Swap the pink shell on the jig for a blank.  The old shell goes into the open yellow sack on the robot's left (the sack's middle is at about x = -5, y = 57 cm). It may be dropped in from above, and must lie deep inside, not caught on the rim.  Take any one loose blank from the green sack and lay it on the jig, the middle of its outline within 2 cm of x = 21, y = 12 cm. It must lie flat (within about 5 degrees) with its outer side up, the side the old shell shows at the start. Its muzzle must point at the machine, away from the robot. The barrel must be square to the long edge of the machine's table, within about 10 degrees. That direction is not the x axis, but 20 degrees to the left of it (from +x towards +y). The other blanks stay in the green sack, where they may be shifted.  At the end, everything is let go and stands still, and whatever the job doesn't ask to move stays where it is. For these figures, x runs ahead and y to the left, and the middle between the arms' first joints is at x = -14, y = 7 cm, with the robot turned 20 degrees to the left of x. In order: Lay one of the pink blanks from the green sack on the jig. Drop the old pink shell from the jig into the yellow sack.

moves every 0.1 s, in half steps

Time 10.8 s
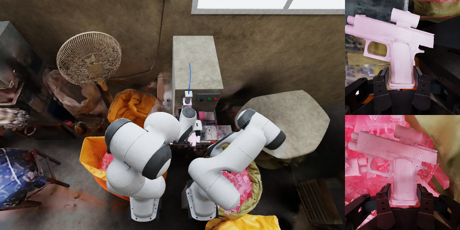C561 R606850334499600495413502549044e607688338 L526777361500600499507499400044e479633296

R485404486 L482434491
R481430487498498507490 L489452487
R480454490496498508490 L494468481
R480468490496498508490 L495478478
R482476491498500507490 L495482478
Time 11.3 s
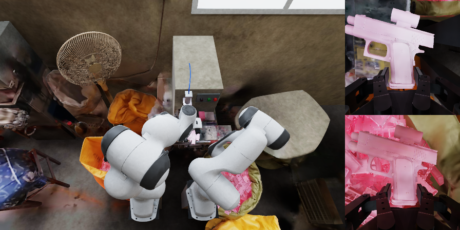C561 R606842333499600495412501548044e605679335 L525772362499600500507500400044e478632289

R483478493497500505490 L494482481
R486478496 L495482485
R491482499 L495484491
R494486502 L496488495
R497494503 L497494499
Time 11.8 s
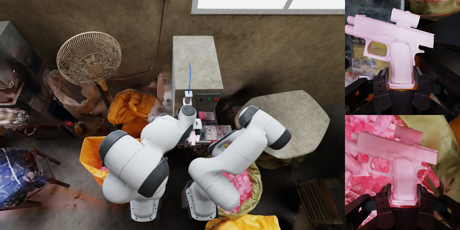C561 R604839332497600494412500548044e604675334 L525770360499600500505500400044e477631285

hold
R499504503
R499506503 L503504501
R499506503 L503504501
R499506503 L503504501
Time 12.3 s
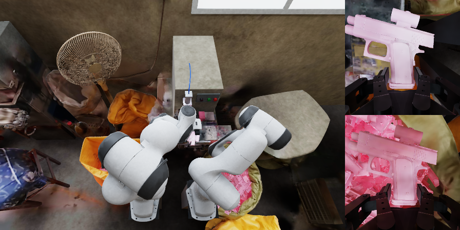C561 R604839332497600494412500548044e604674333 L524769360499600500505500400044e477631284

R499506503 L503504501
R499506503 L503504501
R499506503 L503504501
R501506502 L503504501
R501506502 L503504501
R500506500 L503504503
R503506501 L503502503
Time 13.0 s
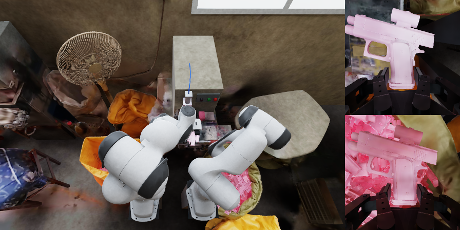C561 R603839332496600494412500548044e604675334 L524770359499600499505499400044e477631285

R504504501 L504500505
R504504501 L504498505
R504502501 L504498505
L504498505
hold
